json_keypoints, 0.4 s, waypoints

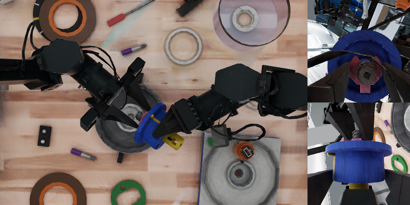R -53 -17 200, -50 82 -27, -2 -33 -94, 74. L -25 29 184, -63 -77 3, 72 -60 -35, 37. Camera 4 6 856, 0 0 -100, 1 -100 0
{"right": {"points": [6.8, -116.0, 233.0, -52.1, -2.0, 244.7, -54.4, -32.8, 156.0]}, "left": {"points": [50.8, 121.8, 181.1, -4.4, 11.7, 174.2, -45.6, 46.0, 194.3]}}

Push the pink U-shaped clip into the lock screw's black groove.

{"right": {"points": [6.5, -116.1, 233.5, -52.2, -8.6, 225.5, -53.9, -25.8, 176.3]}, "left": {"points": [48.8, 121.9, 177.0, -19.8, 23.0, 176.5, -34.2, 34.9, 183.6]}}
